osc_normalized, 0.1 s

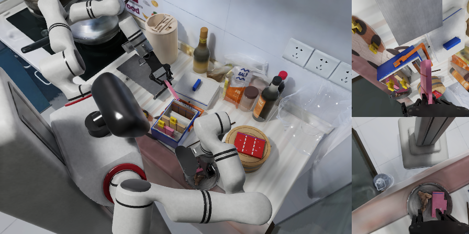R 262 -157 89, 0 0 -100, 8 100 0, 35. L 302 174 206, 22 -66 -72, 96 1 29, 12. Camera 9 -397 978, 27 46 -84, 86 -50 0

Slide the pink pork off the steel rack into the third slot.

[0.000, 0.000, 0.000, 0.000, 0.000, 0.000, -0.11, 0.009, -0.072, -0.001, 0.096, 0.121, 0.066, 1.00]
